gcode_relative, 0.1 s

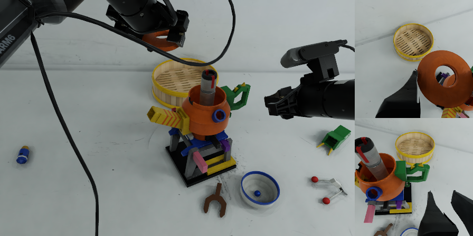R 410 -183 209, 74 32 -59, 39 -92 0, 33. L 485 47 303, 61 -29 -73, -40 -92 3, 82. Camera 14 19 515, 74 -1 -67, 0 -100 1

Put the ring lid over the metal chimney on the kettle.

T1 G91 G1 X0.0 Y0.0 Z0.0 A0.0 B0.0 C0.0 S34.2
T2 G91 G1 X-7.6 Y-10.8 Z0.7 A0.3 B-0.1 C-3.2 S69.9
